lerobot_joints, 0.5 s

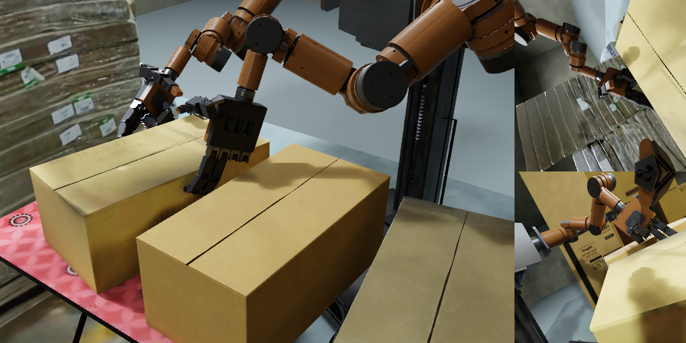R joints 144 -87 44 51 8 -39 -53, 734 -71 270, -33 94 6, -29 -16 94, 150, tips -93 -45 167, -192 -208 93, -165 -230 93, -37 -90 43, -18 -109 36. L joints -146 -75 -76 69 -14 -101 60, 750 144 309, 29 -95 -9, -23 2 -97, 151, tips -96 45 167, -191 209 92, -166 232 92, -37 90 42, -18 109 35. Torso joints 609. Base. Camera 1217 1435 946, -39 -78 -49, -89 45 0
{"right_j1.pos": 143.9, "right_j2.pos": -86.8, "right_j3.pos": 44.1, "right_j4.pos": 51.3, "right_j5.pos": 8.4, "right_j6.pos": -39.2, "right_j7.pos": -53.4, "right_grip.pos": 100, "right_thumb_x.pos": -92.8, "right_thumb_y.pos": -45.0, "right_thumb_z.pos": 167.3, "right_index_x.pos": -191.9, "right_index_y.pos": -207.8, "right_index_z.pos": 93.4, "right_middle_x.pos": -165.2, "right_middle_y.pos": -229.7, "right_middle_z.pos": 92.9, "right_ring_x.pos": -37.2, "right_ring_y.pos": -90.2, "right_ring_z.pos": 42.5, "right_little_x.pos": -18.4, "right_little_y.pos": -108.8, "right_little_z.pos": 35.9, "left_j1.pos": -146.2, "left_j2.pos": -74.8, "left_j3.pos": -76.1, "left_j4.pos": 68.7, "left_j5.pos": -14.4, "left_j6.pos": -101.0, "left_j7.pos": 59.6, "left_grip.pos": 100, "left_thumb_x.pos": -95.9, "left_thumb_y.pos": 45.2, "left_thumb_z.pos": 167.3, "left_index_x.pos": -191.4, "left_index_y.pos": 208.8, "left_index_z.pos": 92.1, "left_middle_x.pos": -165.5, "left_middle_y.pos": 231.8, "left_middle_z.pos": 92.2, "left_ring_x.pos": -37.0, "left_ring_y.pos": 90.5, "left_ring_z.pos": 42.3, "left_little_x.pos": -18.3, "left_little_y.pos": 108.9, "left_little_z.pos": 35.2, "t1.pos": 609.3, "forward.pos": 0.0, "left.pos": 0.0, "turn_left.pos": 0.0}

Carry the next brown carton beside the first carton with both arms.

{"right_j1.pos": 143.1, "right_j2.pos": -84.0, "right_j3.pos": 44.7, "right_j4.pos": 53.3, "right_j5.pos": 11.0, "right_j6.pos": -38.5, "right_j7.pos": -55.9, "right_grip.pos": 100, "right_thumb_x.pos": -93.0, "right_thumb_y.pos": -45.0, "right_thumb_z.pos": 167.3, "right_index_x.pos": -187.0, "right_index_y.pos": -207.9, "right_index_z.pos": 109.3, "right_middle_x.pos": -161.6, "right_middle_y.pos": -230.0, "right_middle_z.pos": 105.5, "right_ring_x.pos": -37.6, "right_ring_y.pos": -90.6, "right_ring_z.pos": 42.0, "right_little_x.pos": -18.7, "right_little_y.pos": -109.1, "right_little_z.pos": 35.5, "left_j1.pos": -144.1, "left_j2.pos": -72.1, "left_j3.pos": -76.3, "left_j4.pos": 73.3, "left_j5.pos": -16.8, "left_j6.pos": -103.0, "left_j7.pos": 59.6, "left_grip.pos": 100, "left_thumb_x.pos": -96.1, "left_thumb_y.pos": 45.8, "left_thumb_z.pos": 167.1, "left_index_x.pos": -187.2, "left_index_y.pos": 209.0, "left_index_z.pos": 105.9, "left_middle_x.pos": -161.7, "left_middle_y.pos": 232.1, "left_middle_z.pos": 105.1, "left_ring_x.pos": -37.4, "left_ring_y.pos": 90.8, "left_ring_z.pos": 41.8, "left_little_x.pos": -18.3, "left_little_y.pos": 109.0, "left_little_z.pos": 35.2, "t1.pos": 609.3, "forward.pos": -0.1, "left.pos": 0.0, "turn_left.pos": 0.0}
